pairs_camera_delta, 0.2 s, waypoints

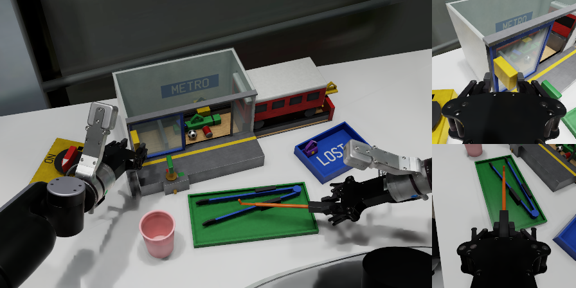R 217 119 1044, -75 32 58, 17 -75 64, 15. L -168 6 1083, 28 -38 88, 95 23 -20, 32. Camera 951, 0 -65 -76

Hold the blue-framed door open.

R: position x=-25 y=+10 z=+15 rotation rx=+0.6 ry=-8.4 rz=-3.3 grip=-15 | L: grip=-1
